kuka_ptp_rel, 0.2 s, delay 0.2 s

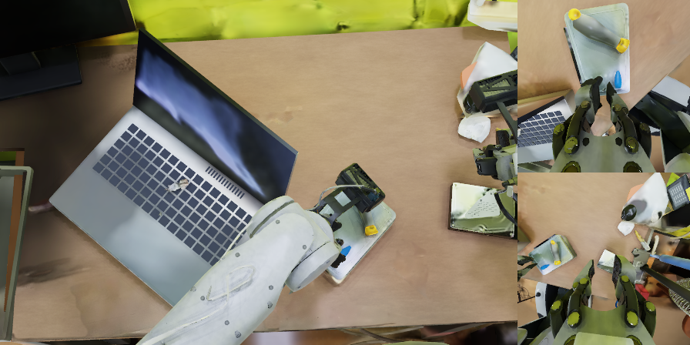R joints -80 -33 85 -106 -35 12 65, 446 -394 199, 50 5 -86, 9 -100 0, 33. L joints 42 -99 -26 -59 60 -7 -62, 394 -150 79, 17 -34 -93, -89 -45 1, 6. Camera 189 12 1085, 32 -7 -94, -22 -97 0

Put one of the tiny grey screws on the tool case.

R: GRIP(33.2)
L: PTP_REL {A1 -0.78, A2 -1.83, A3 0.05, A4 3.22, A5 0.10, A6 -0.42, A7 1.23}
L: GRIP(0.0)
